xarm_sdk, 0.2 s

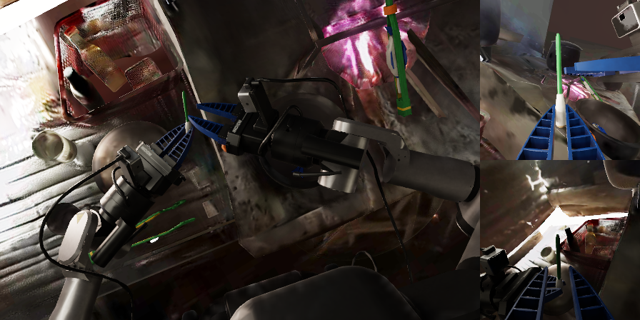R 445 4 236, 62 76 -23, 65 -65 -40, 29. L 438 36 180, 51 -85 12, -83 -46 31, 13. Camera 183 9 1001, 19 -7 -98, -32 -95 0
right.set_servo_cartesian([444.6, 4.1, 236.3, -119.4, -62.7, -12.5])
right.set_gripper_position(243)
left.set_servo_cartesian([438.1, 36.0, 179.5, 68.6, -70.5, 51.2])
left.set_gripper_position(107)

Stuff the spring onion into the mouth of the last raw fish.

right.set_servo_cartesian([424.6, -33.9, 229.4, -132.5, -55.9, -3.3])
right.set_gripper_position(349)
left.set_servo_cartesian([435.4, 38.9, 178.3, 67.9, -72.8, 52.3])
left.set_gripper_position(0)
